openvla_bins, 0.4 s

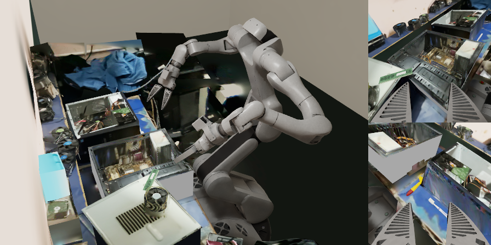R -163 -107 2202, -46 89 6, -85 -46 25, 87. L -8 144 1684, -67 47 58, 46 -35 82, 93. Camera 1343, 0 -83 -56

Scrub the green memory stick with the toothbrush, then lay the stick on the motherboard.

108 138 152 163 105 94 160 105 133 124 96 192 140 176
